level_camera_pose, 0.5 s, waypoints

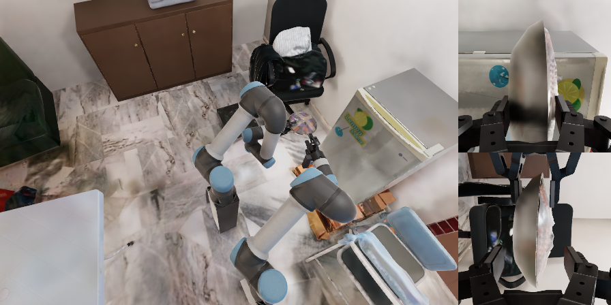R 444 1113 722, -16 10 98, -2 -99 10, 57. L 372 1123 819, 97 1 24, 1 -100 0, 40. Camera 1177, 0 87 50, 100 0 0
R611778430484510598498401510057 L593781455597501524501400500040

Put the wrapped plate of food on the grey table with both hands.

R609779438484510598498401510057 L593781455597501525501400500000
